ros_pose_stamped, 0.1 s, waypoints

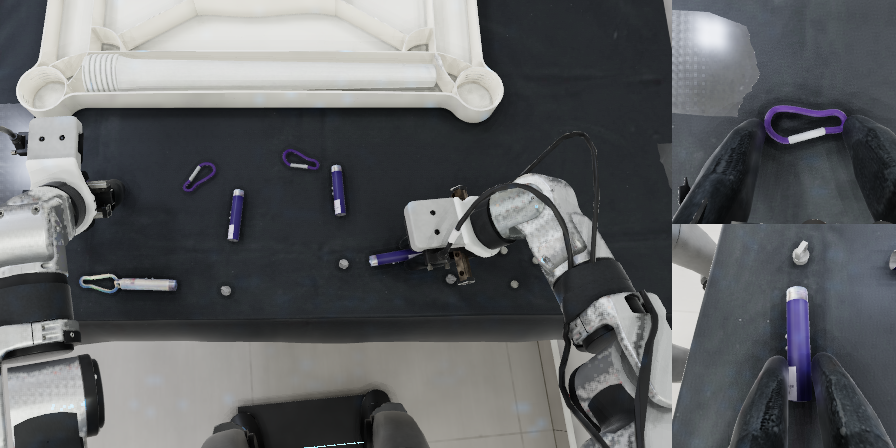R 293 -130 17, -5 64 -77, 100 7 -1, 13. L 409 236 16, 48 -1 -87, -3 -100 0, 47. Camera 149 -8 719, 26 -5 -96, -11 -99 3
right_pose: {position: {x: 0.2934, y: -0.1302, z: 0.0174}, orientation: {x: -0.640, y: -0.689, z: -0.230, w: 0.252}}
right_gripper: {position: 0.0129}
left_pose: {position: {x: 0.4087, y: 0.2356, z: 0.0164}, orientation: {x: 0.968, y: -0.015, z: 0.250, w: 0.004}}
left_gripper: {position: 0.0467}

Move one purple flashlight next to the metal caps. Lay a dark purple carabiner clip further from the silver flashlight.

right_pose: {position: {x: 0.2927, y: -0.1302, z: 0.0149}, orientation: {x: -0.641, y: -0.689, z: -0.229, w: 0.251}}
right_gripper: {position: 0.0000}
left_pose: {position: {x: 0.4089, y: 0.2352, z: 0.0168}, orientation: {x: 0.968, y: -0.016, z: 0.250, w: 0.005}}
left_gripper: {position: 0.0403}
